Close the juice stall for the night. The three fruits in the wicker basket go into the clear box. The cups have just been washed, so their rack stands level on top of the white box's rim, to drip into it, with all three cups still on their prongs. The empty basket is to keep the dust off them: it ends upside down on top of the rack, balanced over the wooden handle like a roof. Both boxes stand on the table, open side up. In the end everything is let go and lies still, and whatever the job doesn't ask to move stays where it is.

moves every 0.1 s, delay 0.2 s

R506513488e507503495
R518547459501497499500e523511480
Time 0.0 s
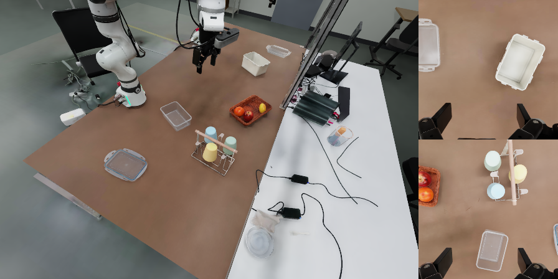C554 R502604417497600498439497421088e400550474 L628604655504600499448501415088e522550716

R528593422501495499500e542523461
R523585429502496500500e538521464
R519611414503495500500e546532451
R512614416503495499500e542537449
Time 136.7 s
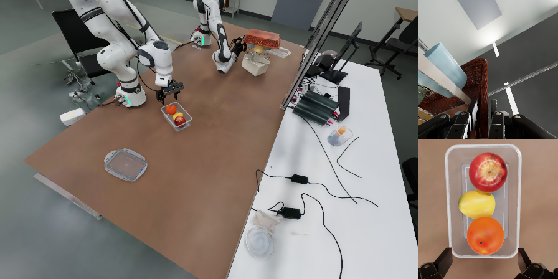C554 R447688456500600500422500437088e362549494 L584651631551450570416453527022e506604650

L498503498
L495508496
L492513495
L489519493
L486524493
L484527491
L482530490
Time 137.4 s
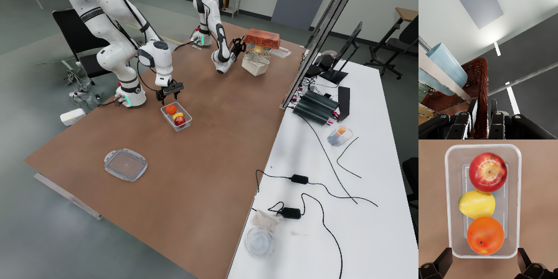C554 R447688456500600500422500437088e362549495 L583652630552450569417452528022e505605649

L475526487499497499500
L468521485499496499500
L462516483499495498540
L462512483499495498540
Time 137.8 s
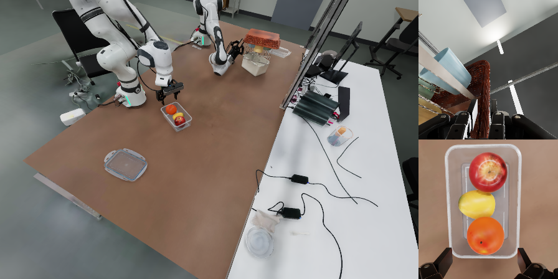C554 R447688456500600500422500437088e361549495 L579657627555450567418451530022e503608648

L468511487499495498540
L473512490498495499540
L477512494498494499539
L480512496499494499527
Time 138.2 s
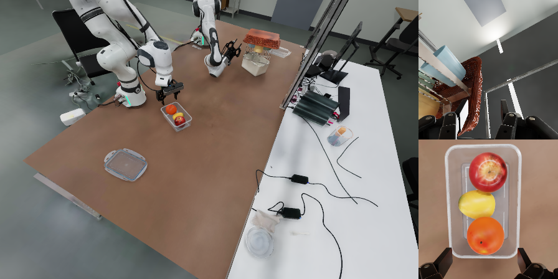C554 R447688456500600500422500437088e361549495 L570657622555449567418451530055e499612648

L482512497499494499515
L483513497499495498500
L485513498499495498500
L484513498499495499500
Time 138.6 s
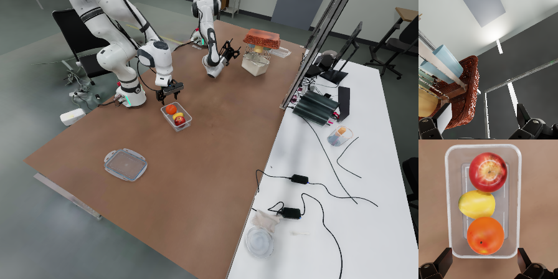C554 R447688456500600500422500437088e361549495 L566657619555450567418451530088e498613647

L484512498499494499500
L484512499499494499500
L486512500499495499500
L489512502499495499500
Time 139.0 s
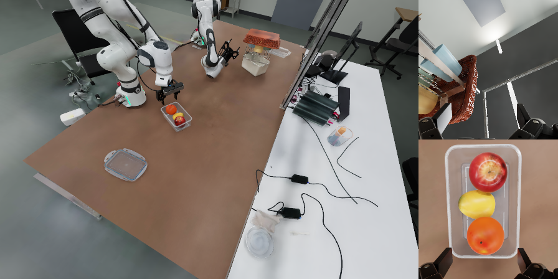C554 R447688456500600500422500437088e361549495 L564657618555450567418451530088e497615647

L491512503499495499500
L491512503499495499500
L492512503499495499500
L494511502499496499500
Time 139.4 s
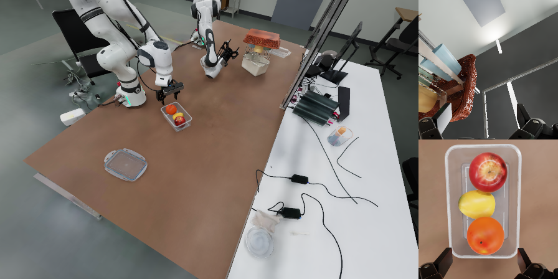C554 R447688456500600500422500437088e361549495 L563657618554450567418451530088e496616647

L496508499498497499500
L499504498
L500500497
L501498498
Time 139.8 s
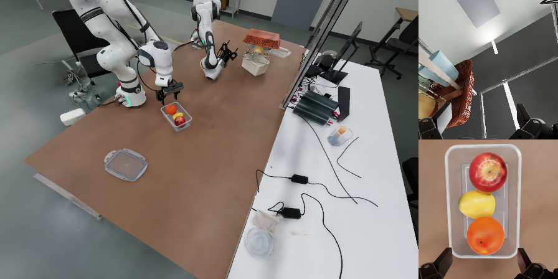C554 R447688456500600500422500437088e361549495 L561660619551448568416452526088e497619647

L501497499
L501498500
L500498501
L500499502
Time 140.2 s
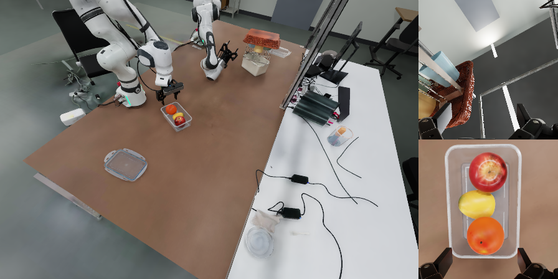C554 R447688456500600500422500437088e361549495 L561661618550450570416453527088e497621646

L500498502
L500498502
L500498502
L500498502
L500498502
L500498501
L500497501
L500497500
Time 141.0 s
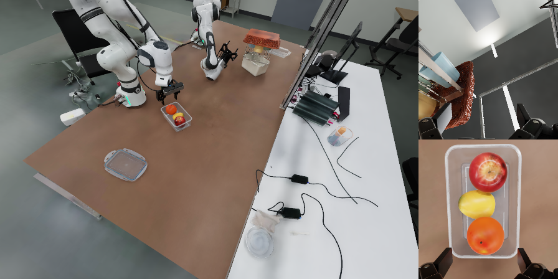C554 R447688456500600500422500437088e361549495 L561661618550450570416452526088e497621646

L500498500
hold
hold
hold
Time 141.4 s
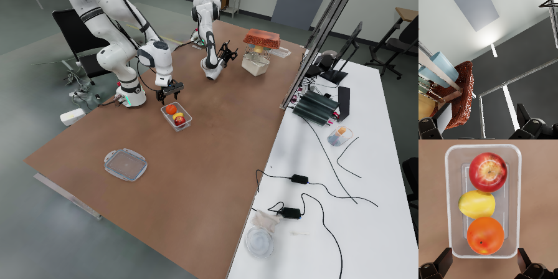C554 R447688456500600500422500437088e361549495 L561660618550450570416452526088e497620646

L501502499
L501502499
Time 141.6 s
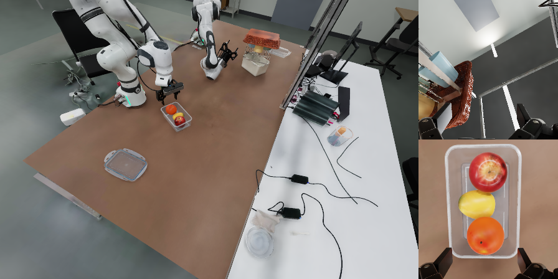C554 R447688456500600500422500437088e361549495 L561660619551450570416452526088e497620647

done
